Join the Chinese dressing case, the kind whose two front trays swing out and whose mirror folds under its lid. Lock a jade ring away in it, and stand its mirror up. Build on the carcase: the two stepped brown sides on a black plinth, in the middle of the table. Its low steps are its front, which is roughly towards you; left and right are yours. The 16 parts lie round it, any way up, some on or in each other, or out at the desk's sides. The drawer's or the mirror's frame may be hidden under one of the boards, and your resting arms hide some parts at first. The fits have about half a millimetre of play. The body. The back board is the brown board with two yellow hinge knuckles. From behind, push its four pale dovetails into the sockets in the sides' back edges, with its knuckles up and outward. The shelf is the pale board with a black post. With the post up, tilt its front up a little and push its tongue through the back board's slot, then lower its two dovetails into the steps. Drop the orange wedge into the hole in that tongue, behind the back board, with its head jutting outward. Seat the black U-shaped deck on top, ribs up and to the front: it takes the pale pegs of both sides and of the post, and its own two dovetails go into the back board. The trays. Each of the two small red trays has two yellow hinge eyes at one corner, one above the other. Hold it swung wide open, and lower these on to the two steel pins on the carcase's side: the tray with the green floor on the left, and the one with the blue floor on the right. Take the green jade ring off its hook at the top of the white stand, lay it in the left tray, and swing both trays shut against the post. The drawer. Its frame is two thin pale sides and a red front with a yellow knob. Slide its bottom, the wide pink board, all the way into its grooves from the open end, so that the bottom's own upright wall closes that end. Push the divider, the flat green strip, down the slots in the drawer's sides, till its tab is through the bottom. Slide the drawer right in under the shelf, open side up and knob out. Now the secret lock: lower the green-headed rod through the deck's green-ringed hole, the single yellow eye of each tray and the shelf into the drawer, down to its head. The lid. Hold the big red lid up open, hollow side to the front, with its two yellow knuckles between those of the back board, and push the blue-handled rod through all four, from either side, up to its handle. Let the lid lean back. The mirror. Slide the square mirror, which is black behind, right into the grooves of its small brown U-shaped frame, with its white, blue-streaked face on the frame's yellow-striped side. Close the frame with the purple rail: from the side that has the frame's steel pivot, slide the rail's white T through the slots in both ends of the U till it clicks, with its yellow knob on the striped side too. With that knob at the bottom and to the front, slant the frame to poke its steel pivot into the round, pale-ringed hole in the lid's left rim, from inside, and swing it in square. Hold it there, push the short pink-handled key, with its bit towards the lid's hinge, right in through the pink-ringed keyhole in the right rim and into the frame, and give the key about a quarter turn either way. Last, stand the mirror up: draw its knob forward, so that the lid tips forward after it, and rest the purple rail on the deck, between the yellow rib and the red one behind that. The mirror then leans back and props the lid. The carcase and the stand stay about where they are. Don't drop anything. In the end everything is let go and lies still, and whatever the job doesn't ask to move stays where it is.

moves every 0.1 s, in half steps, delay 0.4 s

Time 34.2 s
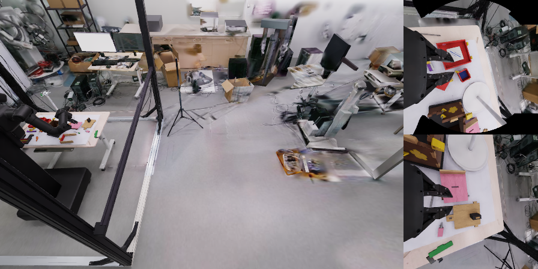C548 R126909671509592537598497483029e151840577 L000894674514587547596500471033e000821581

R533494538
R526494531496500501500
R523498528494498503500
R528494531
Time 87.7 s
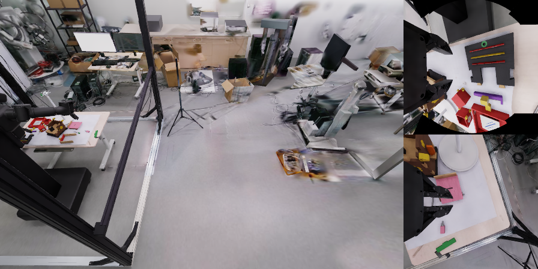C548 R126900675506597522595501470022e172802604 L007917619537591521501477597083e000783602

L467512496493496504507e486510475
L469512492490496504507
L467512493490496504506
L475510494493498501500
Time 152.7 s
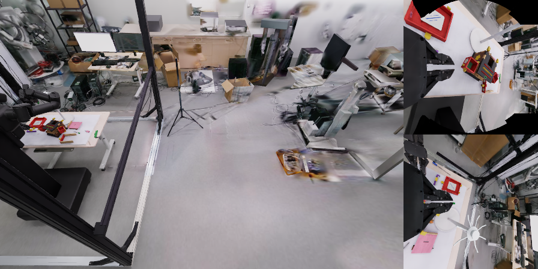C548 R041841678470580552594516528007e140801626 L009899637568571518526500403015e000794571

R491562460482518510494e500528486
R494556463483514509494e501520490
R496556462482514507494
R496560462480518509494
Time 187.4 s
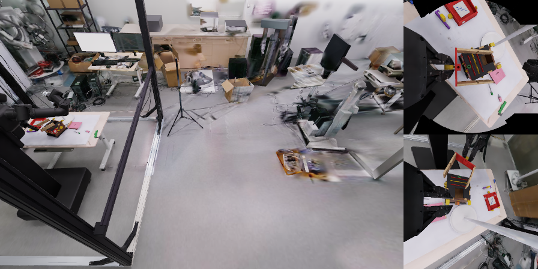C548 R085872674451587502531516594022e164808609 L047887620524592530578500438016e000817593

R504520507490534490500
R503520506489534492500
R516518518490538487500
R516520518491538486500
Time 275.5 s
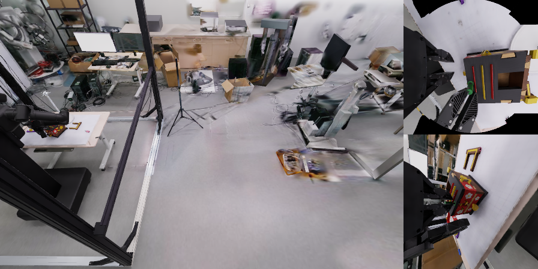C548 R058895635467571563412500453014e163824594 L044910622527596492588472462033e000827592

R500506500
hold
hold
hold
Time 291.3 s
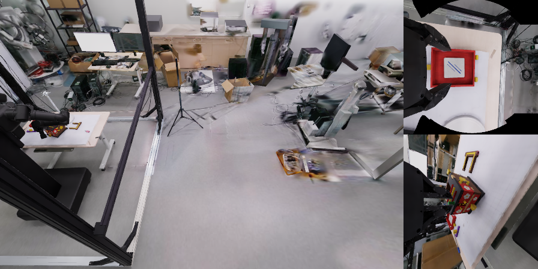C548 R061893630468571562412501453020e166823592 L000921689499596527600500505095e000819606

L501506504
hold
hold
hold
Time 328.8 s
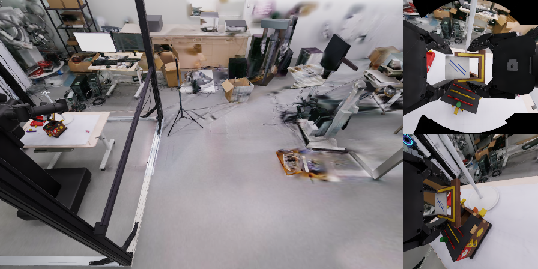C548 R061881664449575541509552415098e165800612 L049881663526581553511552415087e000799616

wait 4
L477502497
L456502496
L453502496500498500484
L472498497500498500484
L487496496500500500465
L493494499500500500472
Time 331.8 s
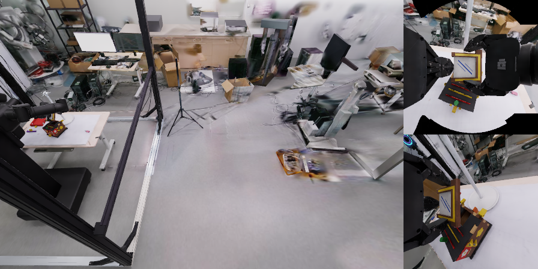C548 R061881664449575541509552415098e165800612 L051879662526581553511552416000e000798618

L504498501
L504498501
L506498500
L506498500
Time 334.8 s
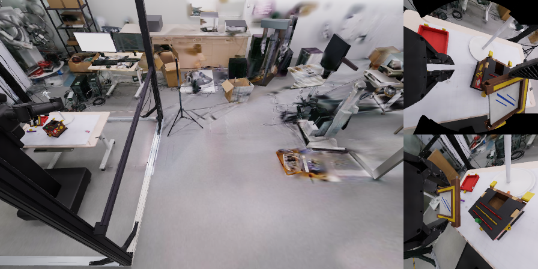C548 R035875634445581518529540413098e146803623 L010900656543587524510522403019e000791591

R503502506 L438540495487502496500
R503500506 L462526496493500499500
R503500506 L467522496493500499506
R503500506 L472520494493502496506
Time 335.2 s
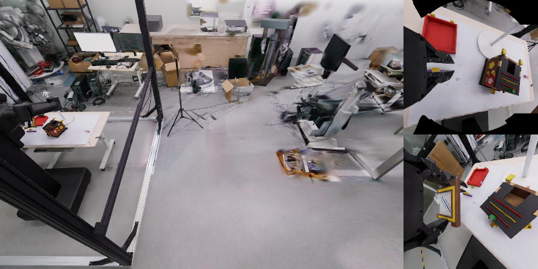C548 R029873627444582512534537413098e140805625 L000908655546587514509511401026e000793590

R503502506 L466522497493500499500
R503500506 L473518496493500499500
R503500506 L480514497e504518499
R503500506 L483512497497500500500e503516494
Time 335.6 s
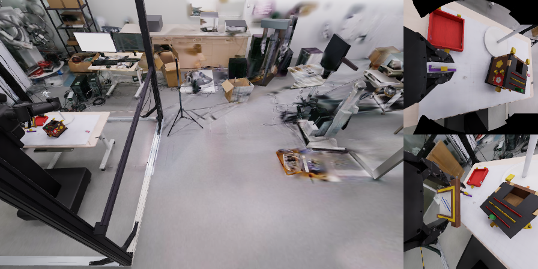C548 R029873627444582513534537413098e140805625 L000912654549587509508506401031e000795591

R503500506 L486510497497500497500
R503500506 L484508499
R501502504 L486510497496500499500
L489508497
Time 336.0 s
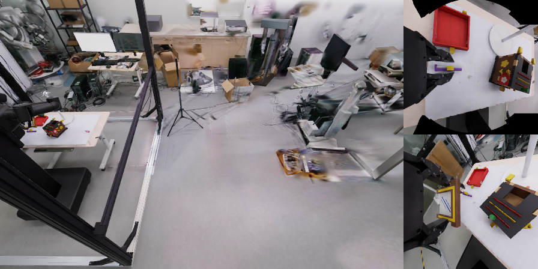C548 R029873627444582513534537413098e140805625 L000915654550587506508503400033e000798592

L494504500
hold
hold
hold
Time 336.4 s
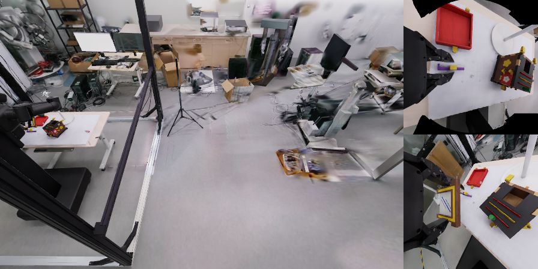C548 R029873627444582513534537413098e140805625 L000917653551586504507500400033e000800592

hold
L506512500
L511522500
L514524500
L510520499
L506514500
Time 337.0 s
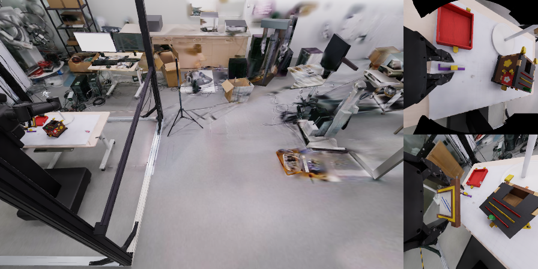C548 R029873628444582513534537413098e140805625 L000918653551586504507500400033e000801593

L506512500
L506512500
L507514499
L507514501
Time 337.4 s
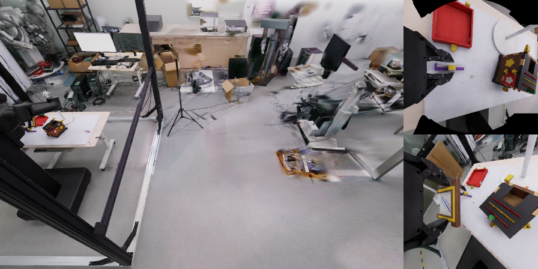C548 R029873628444582513534537413098e140805625 L000922653551586504507500400033e000803595

L504510501
L500504500499500501467
L499500501499500501467
L501500501500502500476
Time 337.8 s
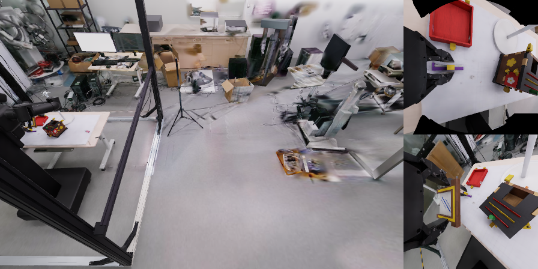C548 R029873628444582513534537413098e140805625 L000924653551586504507500400033e000805595

L500502500500502500484
L497502500500500500484
L499500499500500500484
hold
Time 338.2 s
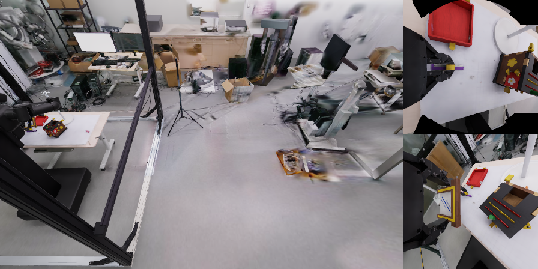C548 R029873628444582513534537413098e140805625 L000924653551586503507500400018e000805596

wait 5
L499474501
L500446500501502501490
L506428503504514504490
L517428503506526506490
L524428504509532506490
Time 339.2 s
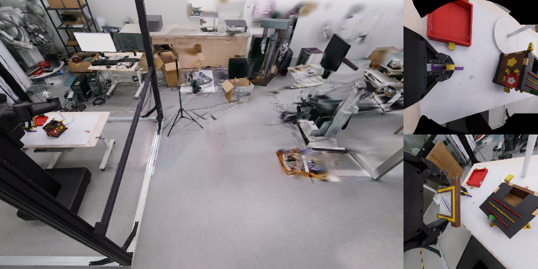C548 R029873628444582513534537413098e140805625 L000923652551586502506499400018e000803595

L523428503509532508490
L520430500509532508490
L524428501507534507490
L523430500507534507490
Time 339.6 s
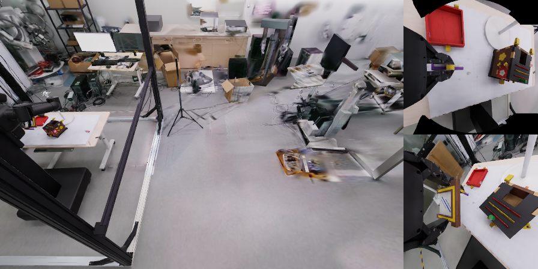C548 R029873628444582513534537413098e140805625 L000910652547588497490502400018e000796593

L523428503510534507490e493486493
L523428503510534507490e494488492
L524430501507534507490
L525430500509536508490
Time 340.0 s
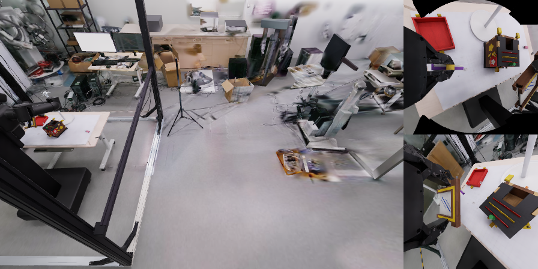C548 R029873628444582513534537413098e140805625 L000896651539591491466505406018e000790592

L524430504510534507490
L527432501510534507490
L527436499509536508490
L533440496509536508490
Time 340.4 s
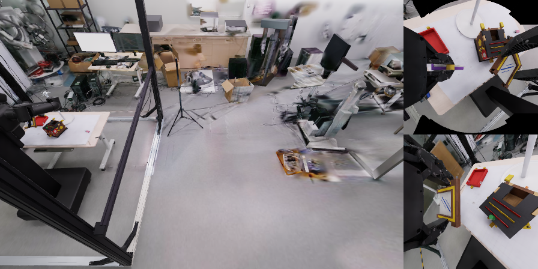C548 R029873628444582513534537413098e140805625 L000883650531594486444506418018e000786592

L533442496509536508490
L534446491509536508490
L537450491509536508490e511496520
L538452487509536508490e513498521
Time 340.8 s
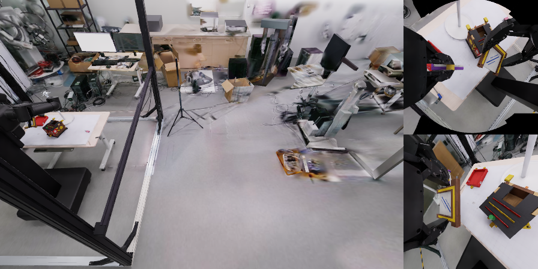C548 R029873628444582513534537413098e140805625 L002870649521597485425506435018e000783594

L540456486507536507490
L524474493504520504490
L510488501503506500490
hold
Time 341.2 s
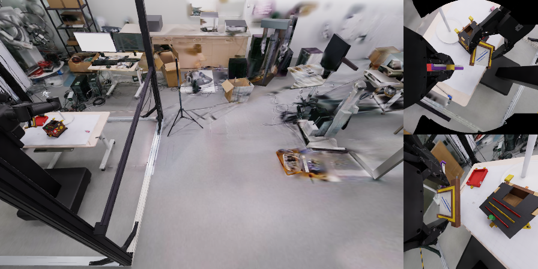C548 R029873628444582513534537413098e140805625 L009860646511598486410504456018e000781598

hold
hold
hold
L503500497
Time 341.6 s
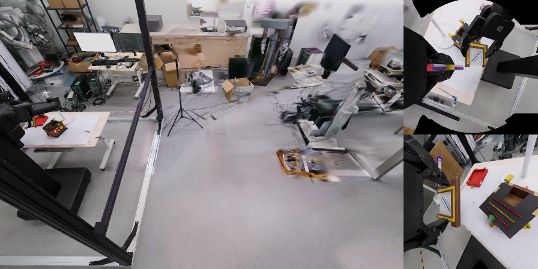C548 R029873628444582513534537413098e140805625 L012857645508599487407503465018e000780600

L503502492
L504504487501498501490
L503504492
L503504494
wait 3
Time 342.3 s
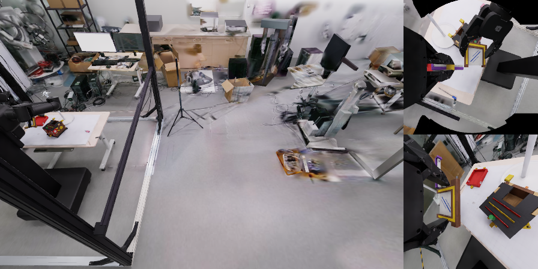C548 R029873628444582513534537413098e140805625 L013857643508599488407503464018e000780600

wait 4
L501502496
L504504490
L504506487
L504506487
L504506484497502500490
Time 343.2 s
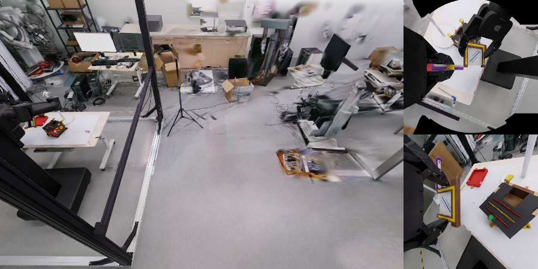C548 R029873628444582513534537413098e140805625 L013858643508599488407503464018e000780599

L506506483
R499496504 L506504486
R497496506 L504504487
R497496506 L503504489
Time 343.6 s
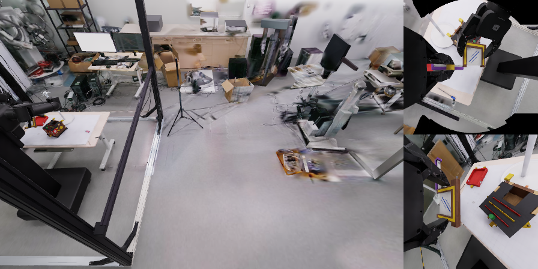C548 R029874627444582512534536413098e140805625 L013859641507599488407503464018e000780599

R497496506 L503502489
R499496507 L504502490
R499496507 L504504490
R499496507 L504502490
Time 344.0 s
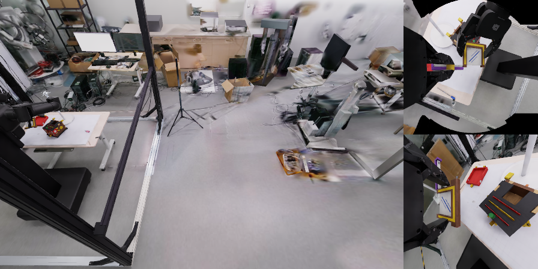C548 R029874626444582512534536413098e140805625 L013859641507599488407502464018e000781599

R499496507 L504502490
R499496507 L504504490
R497496506 L504502490
R497496506 L503502489
R497496506 L503504489
R497496506 L504504490
R497496506 L503500494
R497496506 L500498500
R499498504 L499498504
R500498503 L497496506
L496496507
L497494508
R501504496 L500496506
R503506492
R503506489
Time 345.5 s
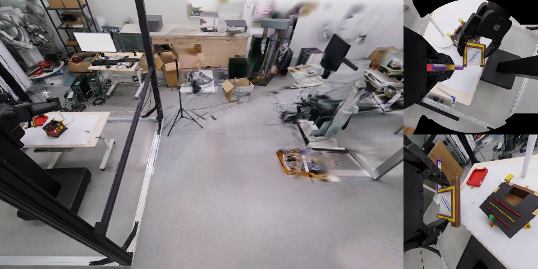C548 R029873628444582514533537413098e140805625 L012858643507599487407502464018e000780599

R503506486
R503506486
R504506487
R504508487
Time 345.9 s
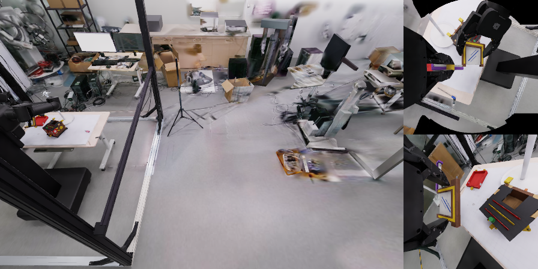C548 R028872629444581515532538414098e140805625 L012858643507599487407502465018e000780600

R503508486
R503508486
R503508486
R504508484
R504508484
R503508486
R503508486 L497496506
R504508484 L497492511503500503490
R504508484 L499494510
R504508484 L501498504
R504508484 L500500500
R504508484
R503506489
R503506492
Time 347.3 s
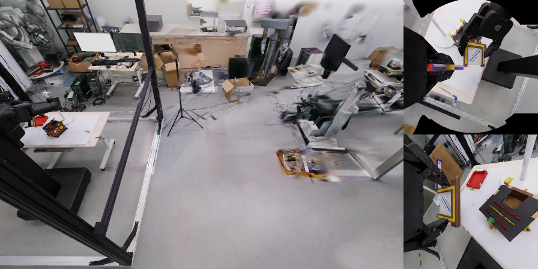C548 R028872629443581515532538414098e140805625 L012857644506599488407502464018e000780601

R501504493
R500504494
R501502496
R501502496
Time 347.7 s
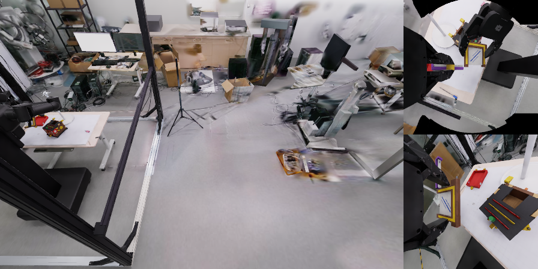C548 R029873629444581514533538413098e140805625 L012857644506599488407501464018e000780601

R501502496
R501502496
R501502496
R501502496
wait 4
L500502494499498499490
L500506489496498499490
L500506489
L500506494
L500504497
L500502497
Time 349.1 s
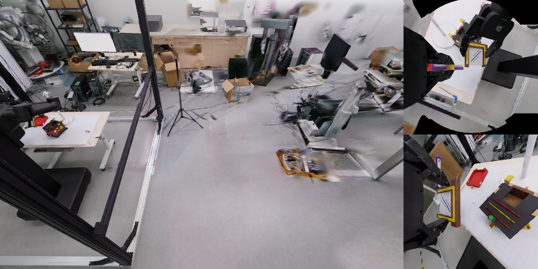C548 R029873628444582513533537413098e140805625 L012857644507599487407501464018e000780600

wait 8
L503504497499498499490
L504506493
L501502493
L500498494
L497500497
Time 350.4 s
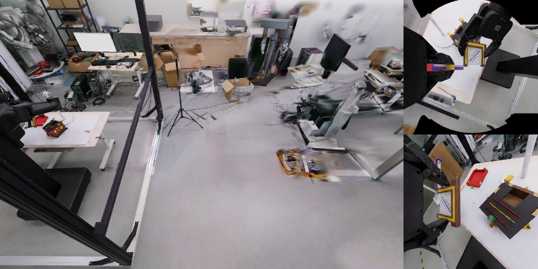C548 R029873628444582513533537413098e140805625 L013858643507599486407502463018e000780600

L497502497
L500502500
L503504500
L504502501
